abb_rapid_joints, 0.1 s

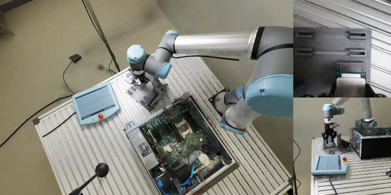R joints 31 -70 103 -123 -90 -258, 412 -418 89, 0 1 -100, 33 -94 -1, 45. Camera 539 -130 896, -12 -20 -97, -84 54 0
MoveAbsJ [31.5,-70.4,103.1,-122.6,-89.7,-258.3], vmax, fine, tool0;
g_MoveTo 44.7;

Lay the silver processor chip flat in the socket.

MoveAbsJ [32.9,-79.1,101.5,-112.3,-89.6,-254.9], vmax, fine, tool0;
g_MoveTo 4.3;
